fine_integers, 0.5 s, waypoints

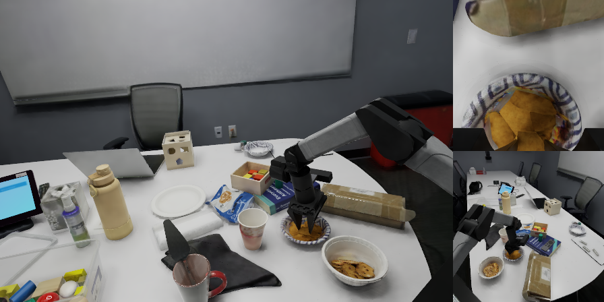R 459 71 41, -3 -24 -97, -97 -25 9, 34. Camera 17 596 620, 77 -48 -41, -56 -82 -10
45886,7115,4095,23176,-17824,1921,3399

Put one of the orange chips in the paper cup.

46877,7562,7020,23357,-18130,2421,3105
